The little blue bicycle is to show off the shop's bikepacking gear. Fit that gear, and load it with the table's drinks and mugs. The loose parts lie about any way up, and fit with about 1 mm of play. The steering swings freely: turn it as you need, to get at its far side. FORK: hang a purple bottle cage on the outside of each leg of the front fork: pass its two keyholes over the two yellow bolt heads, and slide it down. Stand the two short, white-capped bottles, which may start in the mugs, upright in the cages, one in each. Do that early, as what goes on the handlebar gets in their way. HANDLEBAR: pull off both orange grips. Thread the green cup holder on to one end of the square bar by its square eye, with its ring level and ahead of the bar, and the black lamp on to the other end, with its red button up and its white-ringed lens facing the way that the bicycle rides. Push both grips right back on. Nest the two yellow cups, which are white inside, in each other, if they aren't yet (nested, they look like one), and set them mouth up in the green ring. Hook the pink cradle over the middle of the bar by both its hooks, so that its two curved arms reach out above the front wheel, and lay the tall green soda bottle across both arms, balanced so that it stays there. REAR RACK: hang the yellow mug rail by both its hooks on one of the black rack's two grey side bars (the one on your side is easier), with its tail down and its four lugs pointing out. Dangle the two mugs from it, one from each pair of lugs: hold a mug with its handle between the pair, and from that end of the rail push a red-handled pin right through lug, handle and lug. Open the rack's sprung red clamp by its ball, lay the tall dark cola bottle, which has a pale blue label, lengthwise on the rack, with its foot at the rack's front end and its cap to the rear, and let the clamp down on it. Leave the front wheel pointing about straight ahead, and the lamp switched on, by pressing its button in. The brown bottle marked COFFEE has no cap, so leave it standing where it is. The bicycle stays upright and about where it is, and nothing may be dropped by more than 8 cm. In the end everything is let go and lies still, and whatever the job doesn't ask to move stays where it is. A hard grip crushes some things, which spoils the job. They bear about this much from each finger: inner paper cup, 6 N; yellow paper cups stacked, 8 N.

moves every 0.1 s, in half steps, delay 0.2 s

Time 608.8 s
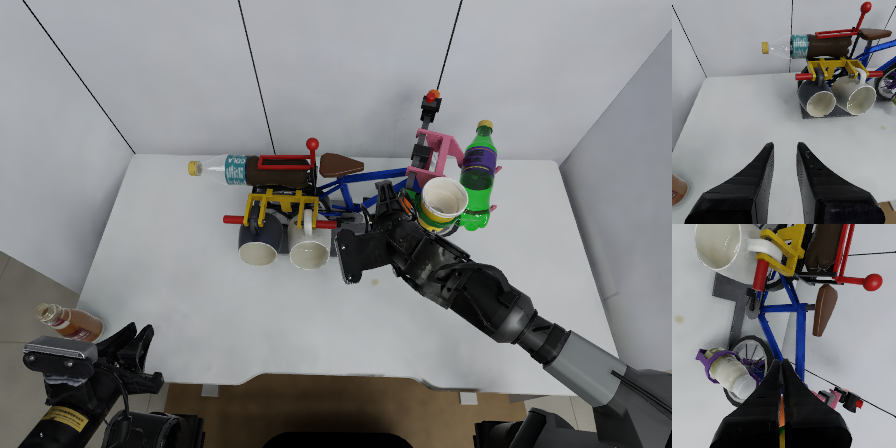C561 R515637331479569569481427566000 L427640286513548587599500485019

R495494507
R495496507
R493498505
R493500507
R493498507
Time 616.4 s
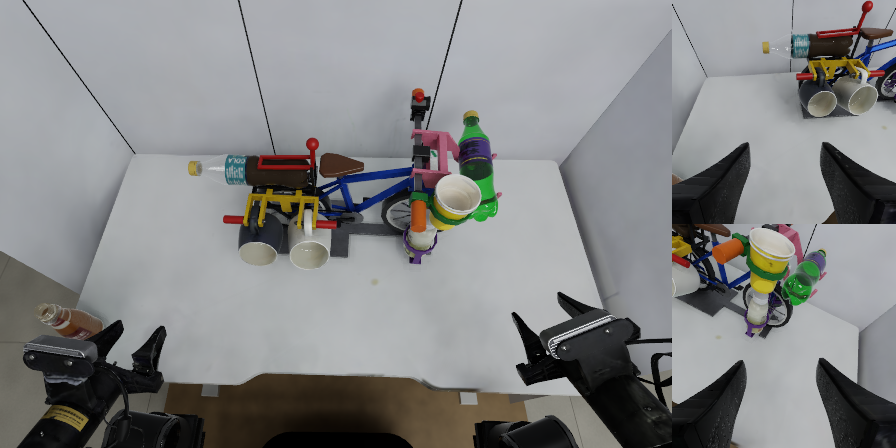C561 R571632289486549586594479528059 L427640286513548587599500486059

R510518484501518520500
R506520485501516518500
R507522483499516518500
R506520487498512514500
R504518489498510512500
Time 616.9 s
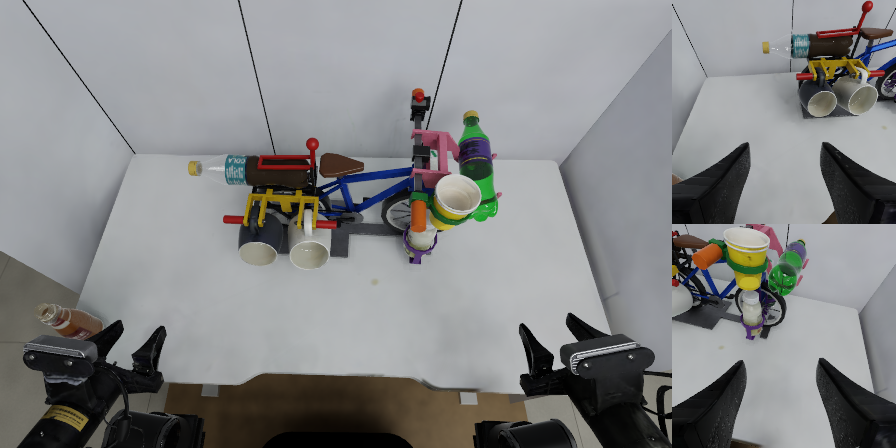C561 R573635285490545589599493515059 L427640286513548587599500486059

R505518491498510510500
R505518491497510509500
R505518491500510510500
R503518491499508508500
R501514496499506506500
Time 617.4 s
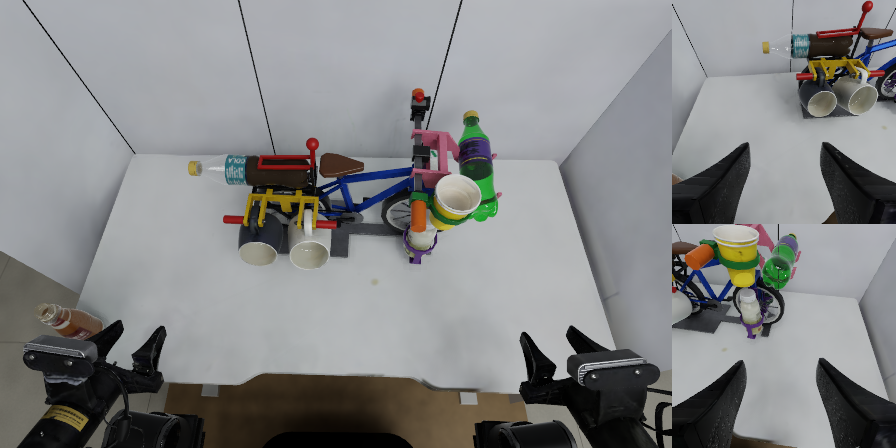C561 R574637282492544589600500509059 L427640286513548587599500486059

R500510500
R501506504
R501506504
R503506504
R503506504
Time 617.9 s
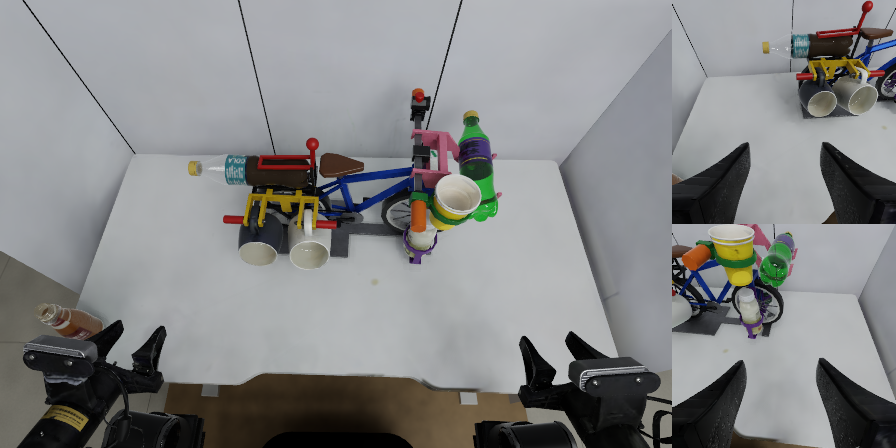C561 R574638281493544589600503507059 L427640286513548587599500486059

R501504504
R500502502
hold
hold
hold
hold
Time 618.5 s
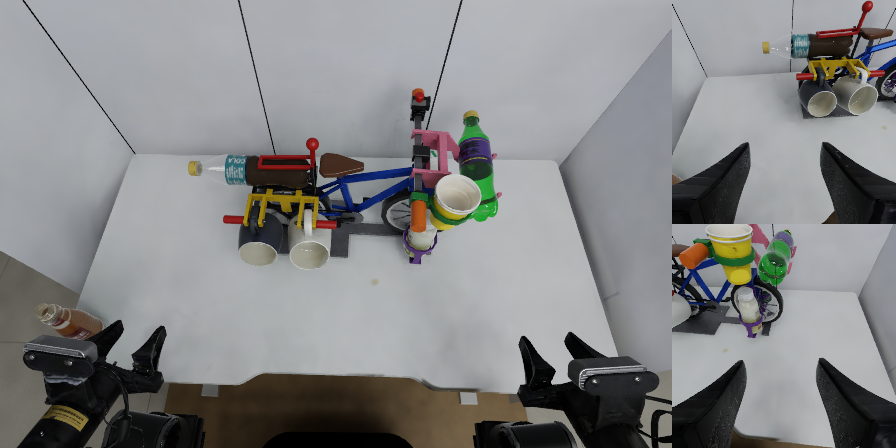C561 R574639281493544589600503506059 L427640286513548587599500486059

hold
hold
hold
hold
hold
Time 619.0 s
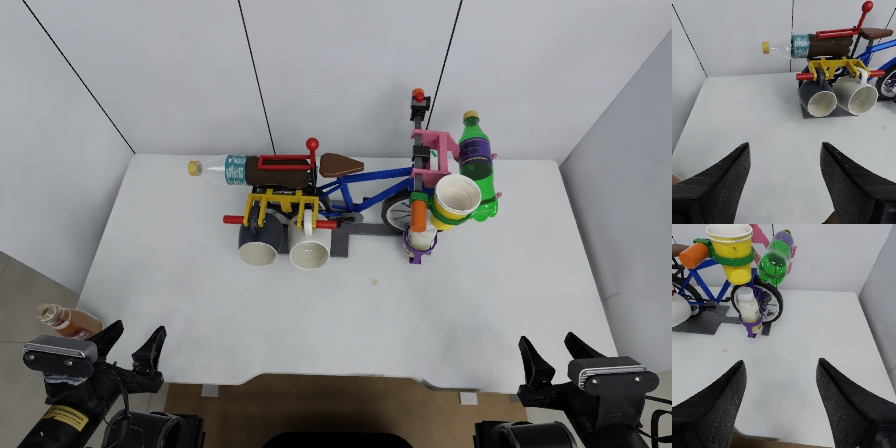C561 R574639281493545589600503506059 L427640286513548587599500486059

hold
hold
hold
hold
hold
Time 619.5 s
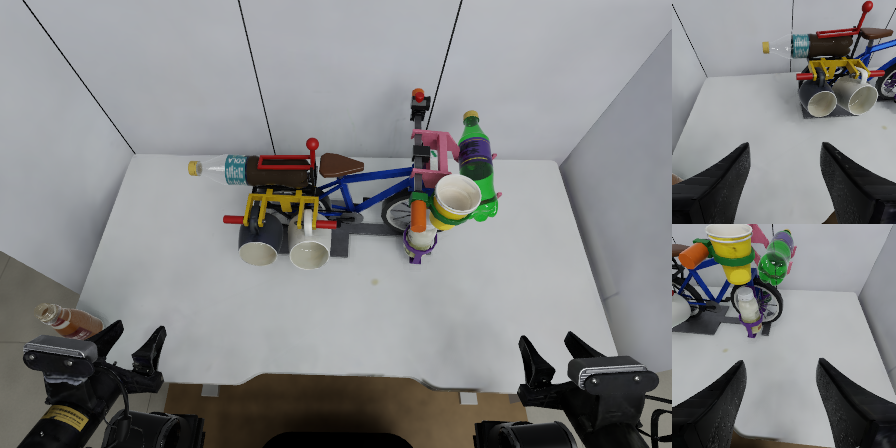C561 R574639281493545589600503506059 L427640286513548587599500486059

done
